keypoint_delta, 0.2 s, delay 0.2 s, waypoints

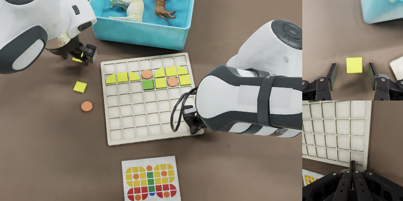R 95 841 362, -36 93 -5, 92 36 13, 0. L -182 849 554, 9 97 23, 94 0 -34, 55. Camera 860, 0 89 46, 100 0 0

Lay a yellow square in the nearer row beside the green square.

R504509491503501501495498499 L502496499496499506504499501
